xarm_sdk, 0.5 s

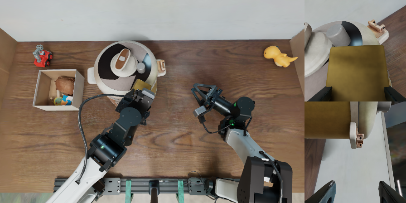R 394 -166 214, 61 79 -4, 4 2 100, 46. L 351 55 277, 88 -19 -43, -37 -86 -37, 46. Camera 156 0 858, 27 1 -96, 0 -100 -1
right.set_servo_cartesian([393.6, -166.4, 214.1, 92.4, -1.1, 142.3])
right.set_gripper_position(423)
left.set_servo_cartesian([350.7, 54.7, 276.5, -139.5, -55.7, -58.3])
left.set_gripper_position(426)

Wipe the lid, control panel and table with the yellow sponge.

right.set_servo_cartesian([393.8, -166.5, 214.0, 92.4, -1.3, 142.3])
right.set_gripper_position(429)
left.set_servo_cartesian([358.7, 59.4, 266.9, -138.3, -55.5, -58.3])
left.set_gripper_position(332)
